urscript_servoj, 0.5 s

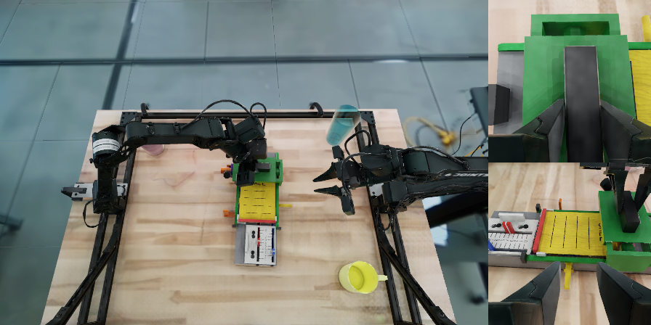R joints -2 39 32 -27 -3 -2, 6 -196 196, -1 85 -53, 100 1 -1, 26. L joints 14 117 92 -38 10 16, 101 -24 113, -4 -50 -87, -100 6 1, 23. Camera -262 10 937, 42 0 -91, 0 -100 -1
servoj([-0.0384, 0.6870, 0.5660, -0.4629, -0.0587, -0.0365]) # right
rq_move(173) # right
servoj([0.2523, 2.0436, 1.6091, -0.6620, 0.1717, 0.2797]) # left
rq_move(182) # left

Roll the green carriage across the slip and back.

rq_move(175) # right
servoj([0.2856, 2.0638, 1.6429, -0.6814, 0.1753, 0.3100]) # left
rq_move(184) # left
